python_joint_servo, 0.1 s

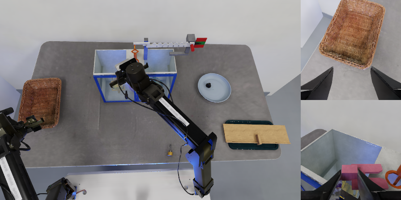R joints 40 114 115 -24 9 1, 476 57 315, 77 46 -43, 52 -85 2, 21. L joints 32 60 68 -56 5 4, 254 435 251, 57 26 -78, 42 -91 0, 53. Camera 7 -18 1002, 42 -6 -91, -3 -100 5
right.servo_j([0.697, 1.982, 2.000, -0.424, 0.157, 0.018])
right.gripper.move(0.021)
left.servo_j([0.550, 1.051, 1.179, -0.977, 0.081, 0.074])
left.gripper.move(0.053)

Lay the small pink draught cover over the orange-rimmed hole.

right.servo_j([0.693, 1.985, 2.002, -0.404, 0.151, 0.017])
right.gripper.move(0.000)
